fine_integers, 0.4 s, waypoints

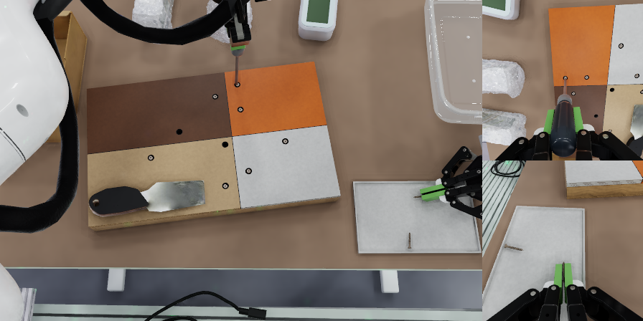R 392 -307 19, -9 79 -61, 99 11 0, 5. L 601 35 200, 0 0 -100, -98 -20 0, 27. Camera 153 0 856, 34 3 -94, 1 -100 -3
39157,-30742,1906,-15674,-17491,-7694,533,60112,3460,19970,-24290,19915,8,2662

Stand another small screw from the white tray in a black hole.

39549,-29361,4515,-15714,-18373,-6965,8,60039,3476,19537,-15225,27489,-8,0
